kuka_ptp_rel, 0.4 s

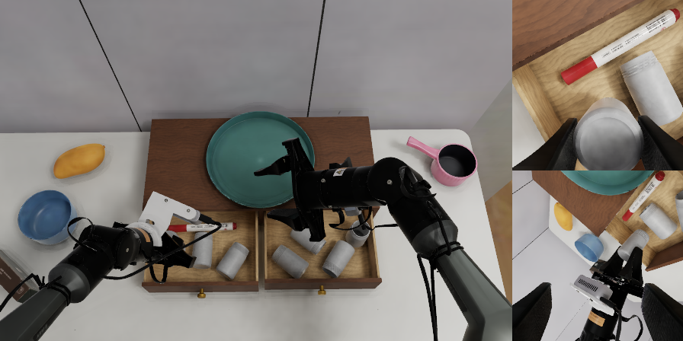R joints 18 98 -80 51 53 52, 374 -43 264, 23 74 -63, -77 -26 -59, 66. L joints -19 101 -56 -10 31 13, 343 150 102, 30 -21 -93, -46 -89 6, 41. Camera 76 -25 969, 43 0 -90, -2 -100 -2

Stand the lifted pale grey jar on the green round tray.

R: PTP_REL {A1 -0.01, A2 2.41, A3 -0.71, A4 8.35, A5 -0.19, A6 2.40}
R: GRIP(65.9)
L: PTP_REL {A1 4.21, A2 -2.61, A3 -5.30, A4 -17.92, A5 6.68, A6 -10.55}
L: GRIP(25.8)
